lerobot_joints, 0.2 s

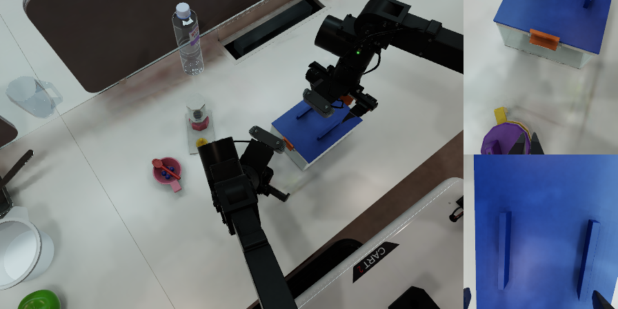R joints 21 126 124 -88 -11 -76, 381 -120 122, -11 18 -98, 99 13 -9, 87. L joints -16 94 73 -41 31 45, 351 112 131, 19 -61 -77, -93 -37 5, 5. Camera 206 291 772, 30 -21 -93, -57 -82 0
{"right_j1.pos": 20.9, "right_j2.pos": 125.8, "right_j3.pos": 124.2, "right_j4.pos": -88.4, "right_j5.pos": -11.2, "right_j6.pos": -75.9, "right_grip.pos": 98, "left_j1.pos": -16.1, "left_j2.pos": 93.9, "left_j3.pos": 72.7, "left_j4.pos": -41.0, "left_j5.pos": 31.3, "left_j6.pos": 44.8, "left_grip.pos": 5}

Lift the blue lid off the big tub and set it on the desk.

{"right_j1.pos": 28.7, "right_j2.pos": 126.0, "right_j3.pos": 122.7, "right_j4.pos": -83.8, "right_j5.pos": 1.7, "right_j6.pos": -64.7, "right_grip.pos": 100, "left_j1.pos": -16.0, "left_j2.pos": 94.4, "left_j3.pos": 72.8, "left_j4.pos": -41.3, "left_j5.pos": 31.1, "left_j6.pos": 45.0, "left_grip.pos": 5}
